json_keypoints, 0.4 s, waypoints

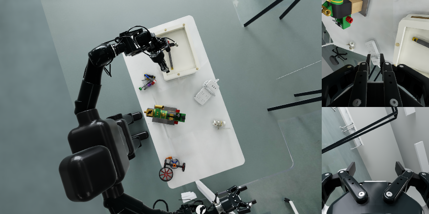R 643 -448 440, 98 15 12, -6 -38 92, 88. L 456 328 295, 29 -52 -81, 10 85 -51, 21. Camera 334 84 1414, 1 4 -100, 95 -32 0
{"right": {"points": [525.7, -465.5, 425.0, 646.5, -426.9, 390.0, 640.4, -468.4, 489.4]}, "left": {"points": [421.6, 389.9, 392.3, 458.1, 345.4, 285.0, 454.2, 310.6, 305.8]}}

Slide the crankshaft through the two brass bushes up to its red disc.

{"left": {"points": [401.4, 359.5, 357.9, 416.2, 344.8, 238.0, 403.8, 307.7, 247.8]}}
